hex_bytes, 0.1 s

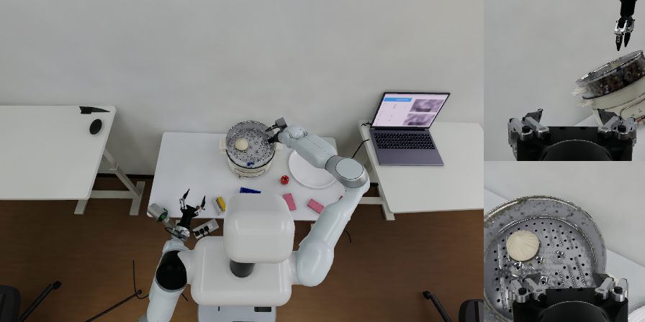R 163 1207 840, -29 84 46, 87 2 50, 83. L -213 1245 533, 28 -2 96, 86 46 -24, 83. Camera 1465, 1 86 50, 100 -1 0

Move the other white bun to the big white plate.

87F6F98BC86180C74A000800800800800800800000
